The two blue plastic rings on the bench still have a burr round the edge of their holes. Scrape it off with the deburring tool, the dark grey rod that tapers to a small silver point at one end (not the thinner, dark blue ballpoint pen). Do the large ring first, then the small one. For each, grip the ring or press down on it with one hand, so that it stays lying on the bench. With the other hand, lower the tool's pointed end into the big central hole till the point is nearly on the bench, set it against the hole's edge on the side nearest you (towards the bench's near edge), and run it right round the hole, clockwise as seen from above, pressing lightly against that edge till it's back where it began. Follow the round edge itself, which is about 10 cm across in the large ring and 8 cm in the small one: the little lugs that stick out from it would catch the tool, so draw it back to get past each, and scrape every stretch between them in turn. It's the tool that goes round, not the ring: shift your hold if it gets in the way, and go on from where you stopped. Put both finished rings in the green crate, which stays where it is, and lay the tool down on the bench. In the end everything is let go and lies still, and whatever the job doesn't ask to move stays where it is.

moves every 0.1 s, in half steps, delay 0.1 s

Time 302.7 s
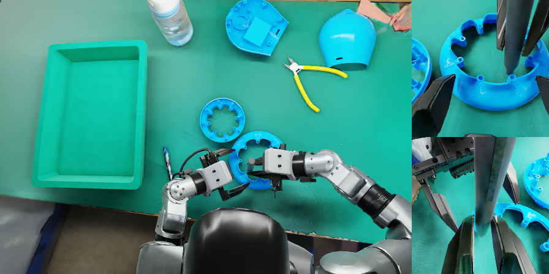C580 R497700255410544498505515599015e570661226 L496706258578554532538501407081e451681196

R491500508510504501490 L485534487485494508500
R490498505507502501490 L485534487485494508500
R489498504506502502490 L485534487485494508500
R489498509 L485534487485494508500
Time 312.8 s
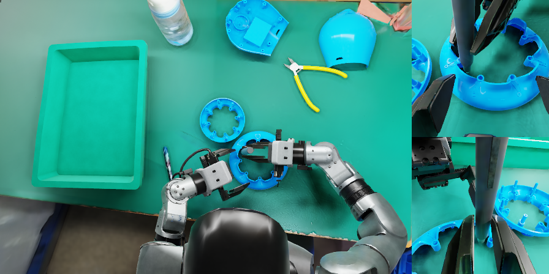C580 R494700265402520507506496600015e561670227 L496706258578554532538501407081e451681196

R508492488506498502490 L485534487485494508500
R509492490506498502490 L485534487485494508500
R505492494 L485534487485494508500
R500494497 L485534487485494508500
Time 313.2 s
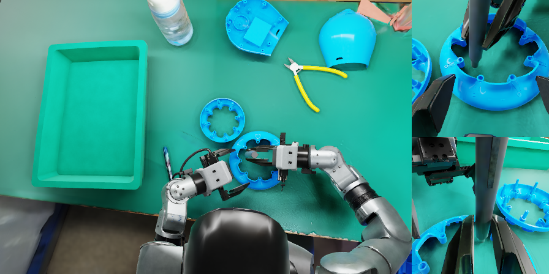C580 R496700264402520508506493600015e563670225 L496706258578554532538501407081e451681196

R499496499 L485534487485494508500
R499498499 L485534487485494508500
L485534487485494508500
L485534487485494508500
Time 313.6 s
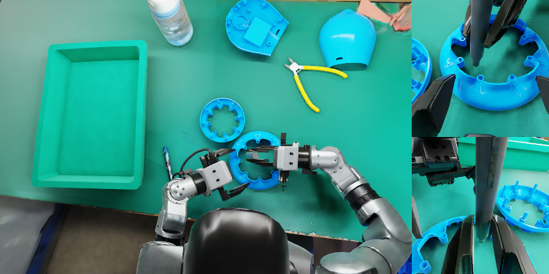C580 R497700263402519507506493600015e563670225 L496706258578554532538501407081e451681196

L485534487485494508500
L485534487485494508500
L485534487485494508500
R506498505504500498490 L485534487485494508500
R512500511507500498490 L485534487485494508500
R514500518508500497490 L485534487485494508500
R514502526507502495490 L485534487485494508500
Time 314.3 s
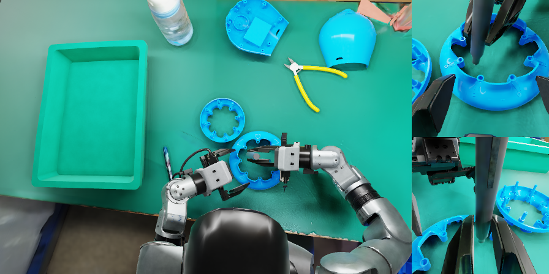C580 R497699264402519507505490599015e563670225 L496706258578554532538501407081e451681196

R502500528504502496490 L485534487485494508500
R492500530502502494490 L485534487485494508500
R489500528 L485534487485494508500
R494502524 L485534487485494508500
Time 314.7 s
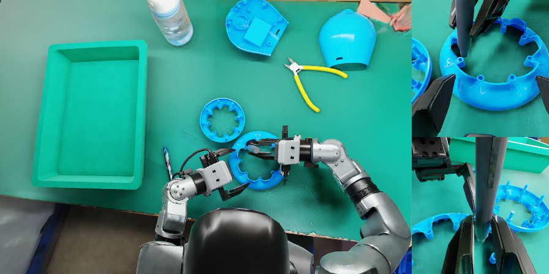C580 R497699268403521508505487599015e562669227 L496706258578554532538501407081e451681196

R504504517501502496490 L485534487485494508500
R511504521 L485534487485494508500
R516504522500506497490 L485534487485494508500
R520504523501508496490 L485534487485494508500
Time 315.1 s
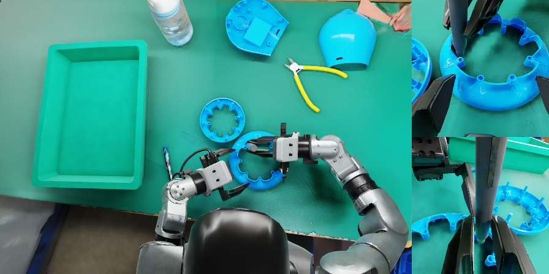C580 R497699269403522505502486599015e561669229 L496706258578554532538501407081e451681196

R516502515501508496490 L485534487485494508500
R510500504504506496490 L485534487485494508500
R505500488502506494490 L485534487485494508500
R501500474502502491490 L485534487485494508500
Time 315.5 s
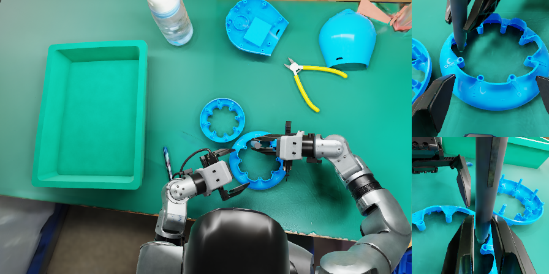C580 R500700270404525509506485599015e562668228 L496706258578554532538501407081e451681196

R509498478501502490490 L485534487485494508500
R512496487502502489490 L485534487485494508500
R518498500501502490490 L485534487485494508500
R520498507499502492490 L485534487485494508500
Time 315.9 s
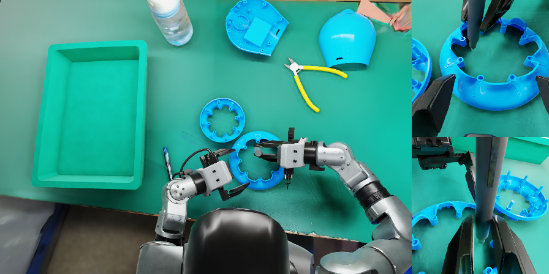C580 R501700266405530510506484599015e566666225 L496706258578554532538501407081e451681196

R517500520498502493490 L485534487485494508500
R513498530498502493490 L485534487485494508500
R510498531 L485534487485494508500
R513500525498504496490 L485534487485494508500
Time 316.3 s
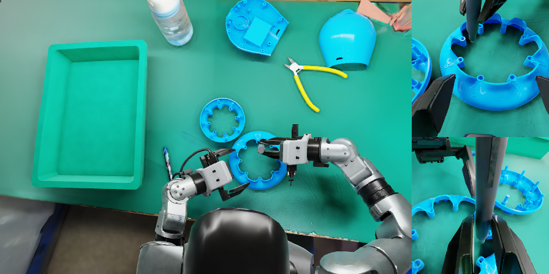C580 R504700269407534510504484599015e567665227 L496706258578554532538501407081e451681196

R516500515 L485534487485494508500
R520500510499504499490 L485534487485494508500
R522500506 L485534487485494508500
R521500503500504497490 L485534487485494508500
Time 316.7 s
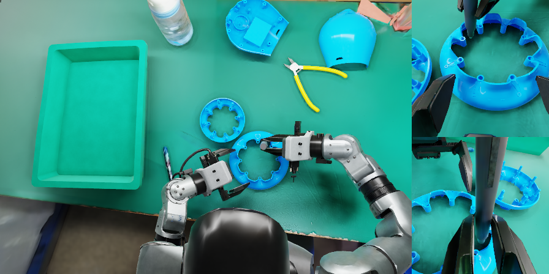C580 R505700270407536509504485599015e567664227 L496706258578554532538501407081e451681196

R513500501500506494490 L485534487485494508500
R504500498498506493490 L485534487485494508500
R491500492497506492490e506500487 L485534487485494508500
R482500484497502492490e505502486 L485534487485494508500
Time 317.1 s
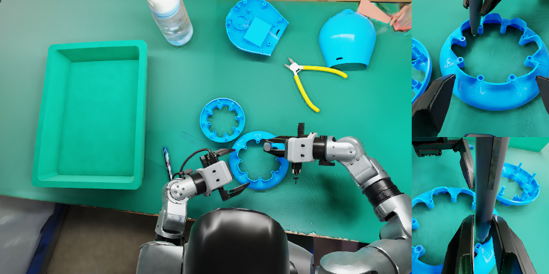C580 R507700269408538510505486599015e569663226 L496706258578554532538501407081e451681196

R492498482494502489490 L485534487485494508500
R502496486493504486490 L485534487485494508500
R515500489492504485490 L485534487485494508500
R516498490493504486490 L485534487485494508500
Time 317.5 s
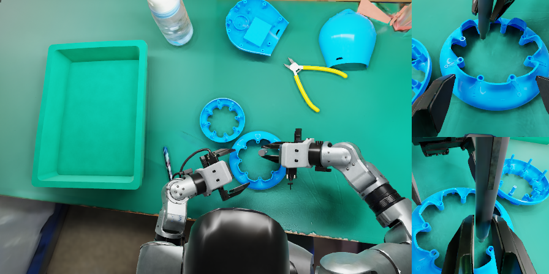C580 R506700265411545510505489599015e570662224 L496706258578554532538501407081e451681196

R519500503494504489490 L485534487485494508500
R521498513495504490490 L485534487485494508500
R519500514495504493490 L485534487485494508500
R525502514497504495490 L485534487485494508500
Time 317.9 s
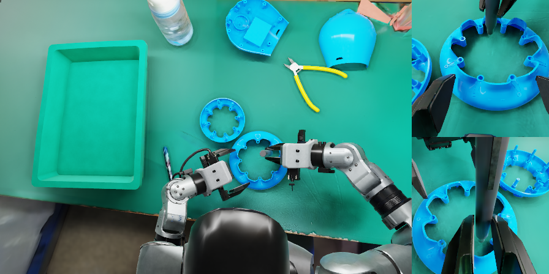C580 R508700265414550509505492600015e572660224 L496706258578554532538501407081e451681196

R523504504497504495490 L485534487485494508500
R521504497498502496490 L485534487485494508500
R518502492500502494490 L485534487485494508500
R514502491498502493490 L485534487485494508500
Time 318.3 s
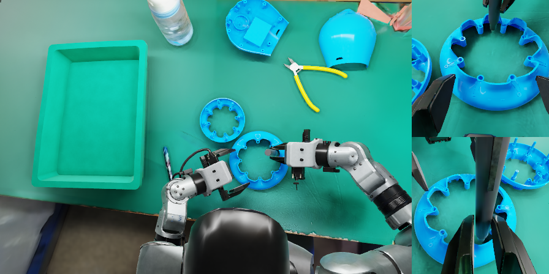C580 R511701264415552508505493600015e573658224 L496706258578554532538501407081e451681196

R505500497497504495490 L485534487485494508500
R499500501494504495490 L485534487485494508500
R495500503494504495490 L485534487485494508500
R489498504494502498490 L485534487485494508500
